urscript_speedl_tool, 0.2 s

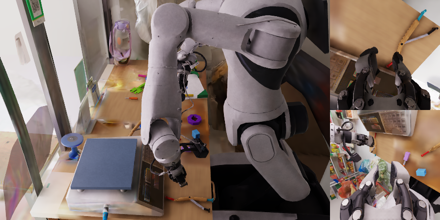R 48 602 919, -23 71 -67, -6 68 73, 24. L 55 759 652, 28 94 19, 40 7 -91, 28. Camera 825, 0 58 82, 100 0 0

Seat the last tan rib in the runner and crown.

speedl(in_tool([-0.003, -0.002, 0.001, 0.02, -0.01, 0.03]), a=5) # right
rq_move(202) # right
speedl(in_tool([-0.018, 0.052, -0.004, -0.28, -0.15, 0.28]), a=5) # left
rq_move(195) # left
